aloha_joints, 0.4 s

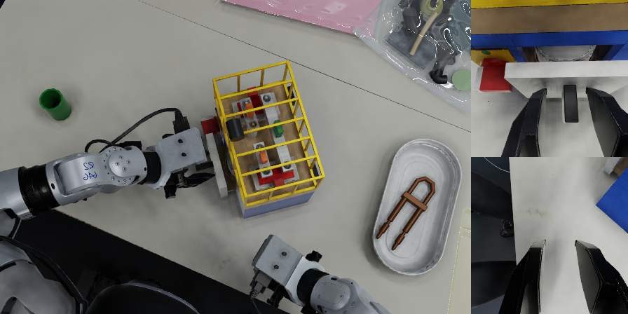R joints -56 -87 72 -42 58 23 22, 178 -69 62, 11 66 -74, 99 -17 0, 24. L joints -43 63 -40 -24 -62 42 -1, 288 71 61, 45 -61 -66, -80 -60 1, 33. Camera 101 -53 940, 24 9 -97, 37 -93 0
[-0.759, 1.108, -0.699, -0.423, -1.075, 0.733, -0.017, 0.40, -0.982, -1.515, 1.249, -0.732, 1.017, 0.402, 0.387, 0.30]

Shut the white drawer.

[-0.807, 1.038, -0.718, -0.392, -1.067, 0.756, 0.009, 0.39, -0.982, -1.515, 1.249, -0.732, 1.017, 0.402, 0.387, 0.31]
